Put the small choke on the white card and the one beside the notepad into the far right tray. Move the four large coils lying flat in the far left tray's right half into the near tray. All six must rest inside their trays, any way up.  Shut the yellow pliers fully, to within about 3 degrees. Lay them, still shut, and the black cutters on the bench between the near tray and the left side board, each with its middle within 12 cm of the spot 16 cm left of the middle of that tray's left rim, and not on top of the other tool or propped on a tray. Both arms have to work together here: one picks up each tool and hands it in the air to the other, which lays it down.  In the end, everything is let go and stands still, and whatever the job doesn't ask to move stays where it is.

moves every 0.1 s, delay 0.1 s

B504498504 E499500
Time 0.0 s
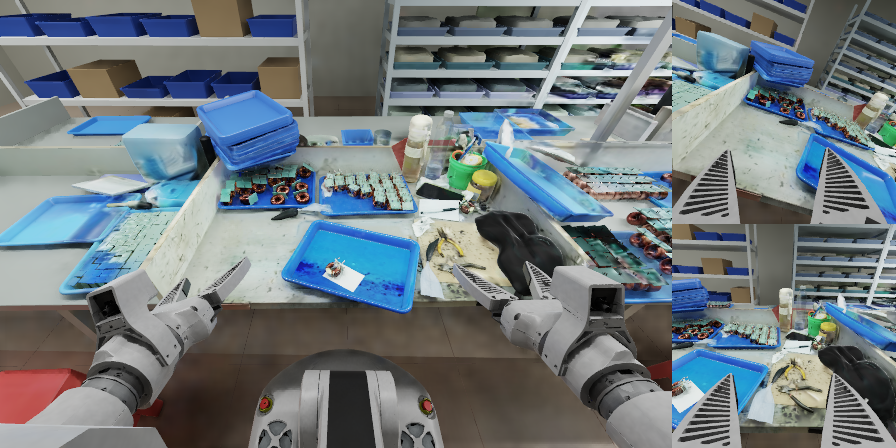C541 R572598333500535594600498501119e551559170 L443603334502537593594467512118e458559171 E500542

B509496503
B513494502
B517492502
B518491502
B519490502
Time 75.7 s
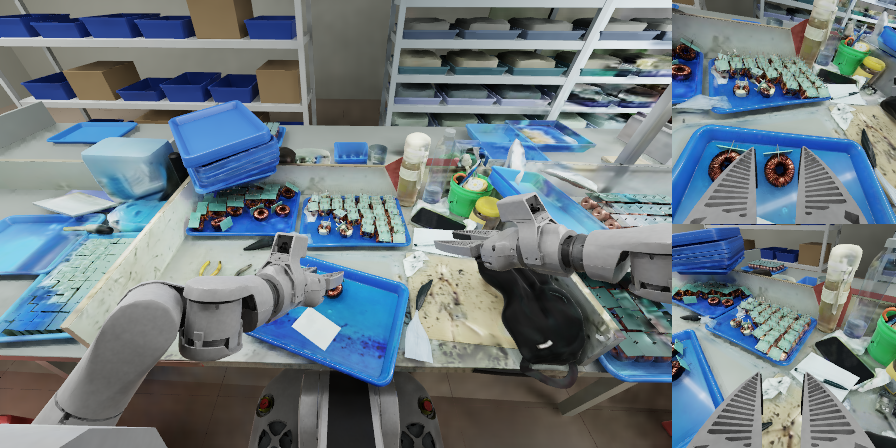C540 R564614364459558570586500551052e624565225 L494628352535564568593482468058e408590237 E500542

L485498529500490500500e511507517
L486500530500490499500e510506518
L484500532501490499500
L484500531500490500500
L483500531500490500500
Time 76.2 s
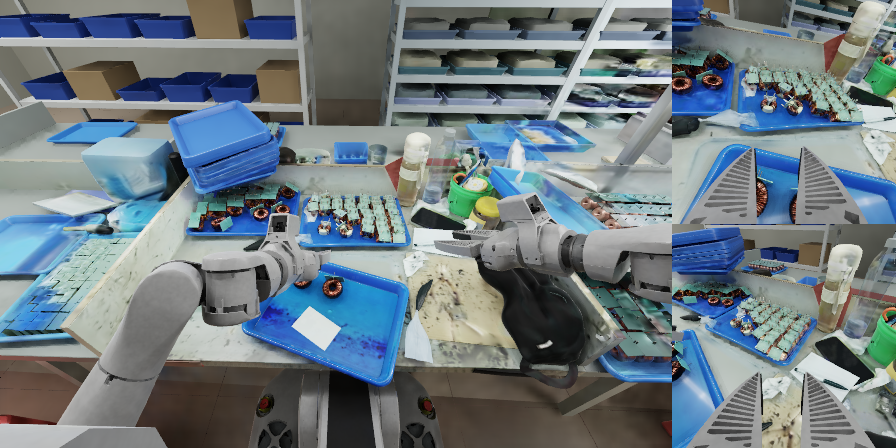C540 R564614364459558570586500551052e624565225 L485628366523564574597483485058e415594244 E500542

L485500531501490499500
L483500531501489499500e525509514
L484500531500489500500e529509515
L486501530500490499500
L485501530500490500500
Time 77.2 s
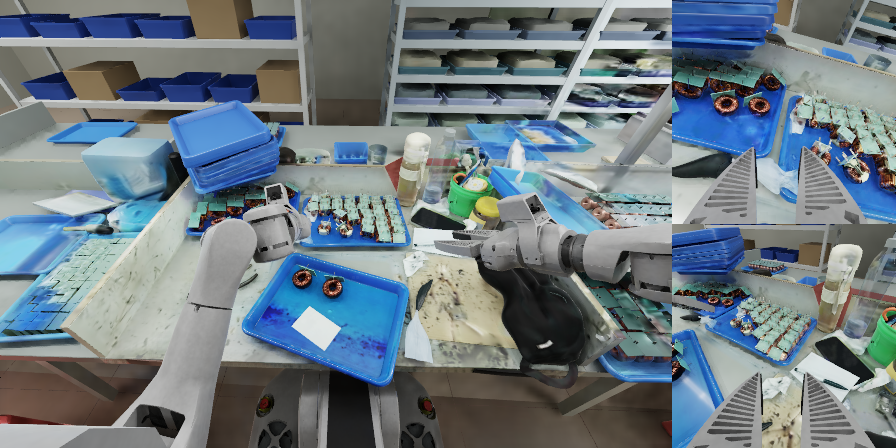C540 R564614364459558570586500551052e624565225 L468631397496564577597483519058e436599261 E500542

L484499531501490500500e530497521
L492500527500491498500
L492499524500492498500
L489498520501493500500
L492498512501496500500e513497507
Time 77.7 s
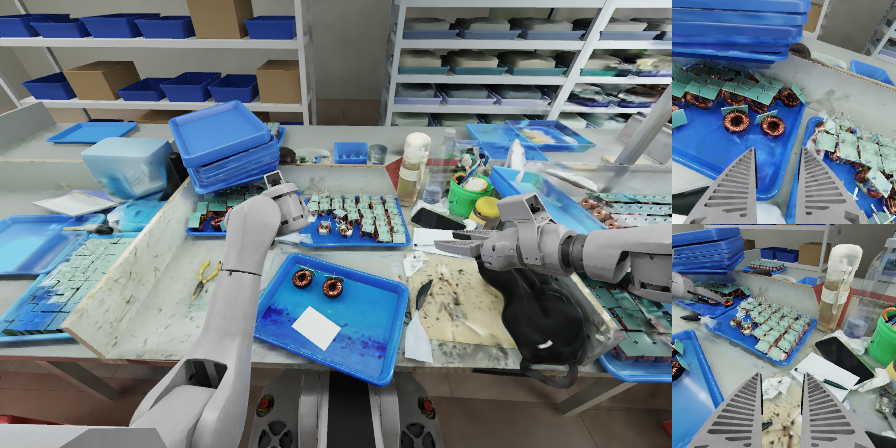C540 R564614364459558570586500551052e624565225 L461632410484564575592483535058e447597271 E500542

L494499509501497500500e515498505
L499501509500497499500
L497500509500497499500
L494498508500497500500
L493499507500497500500
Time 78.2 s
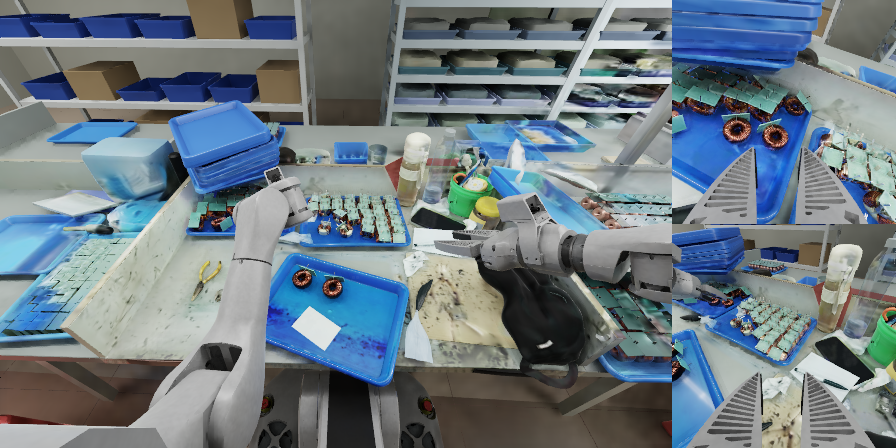C540 R564614364459558570586500551052e624565225 L459632415480564574590483539058e451595275 E500542

L494499506
L494498505501497500500
L494499505501497500500e508498503
L495499505e508497504
L500499504
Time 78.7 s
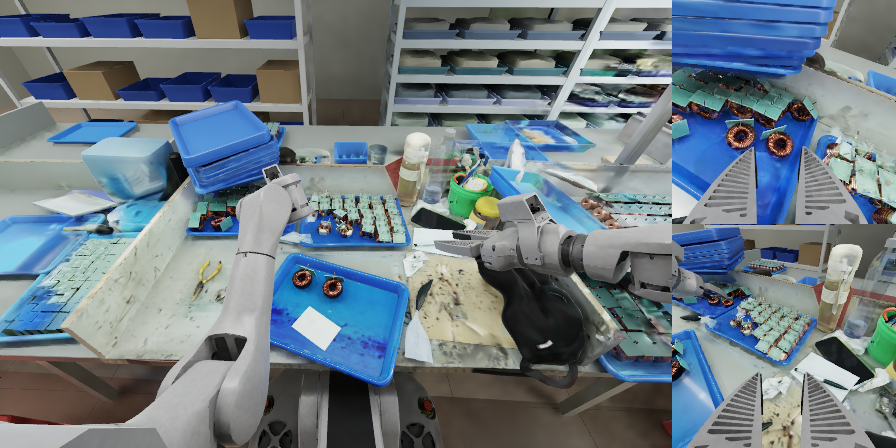C540 R564614364459558570586500551052e624565225 L457632418477564574589483542058e452594277 E500542

hold
hold
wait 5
L497505507
L494510513
L494506510
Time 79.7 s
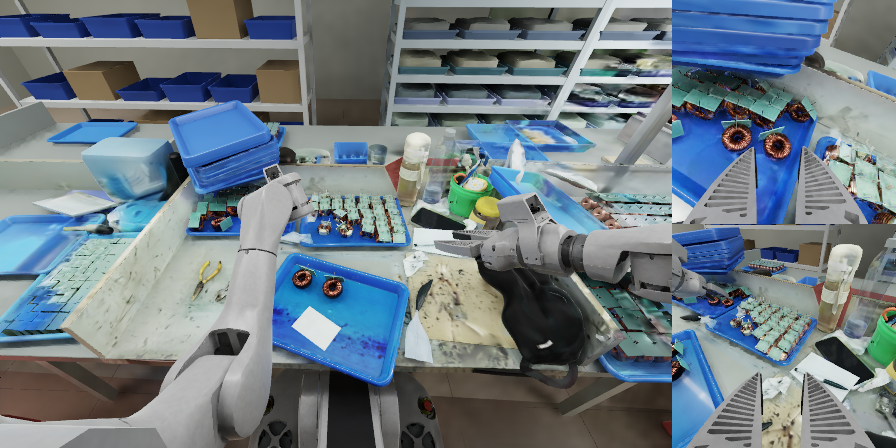C540 R564614364459558570586500551052e624565225 L457633420478564574589482542058e453593278 E500542

L495505509
L495507510
L494507510
L495503506
L496503505
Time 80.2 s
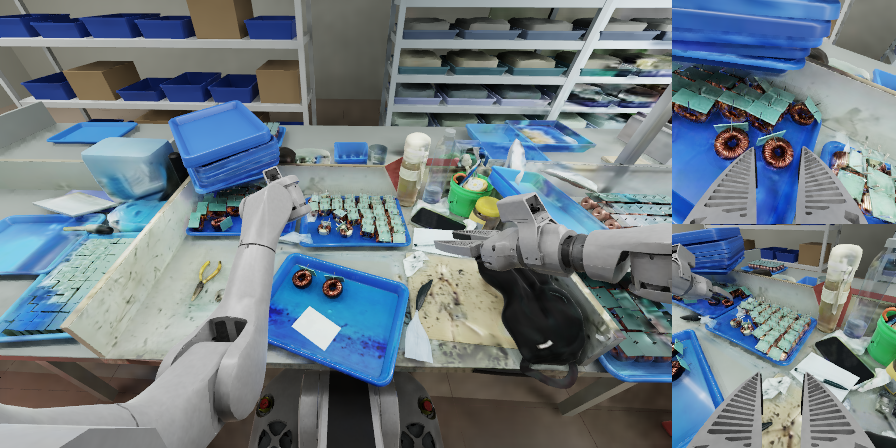C540 R564614364459558570586500551052e624565225 L455637425477564574589482542058e451592282 E500542

L497505504
L497505504
L497504504
L497503504
L497504503
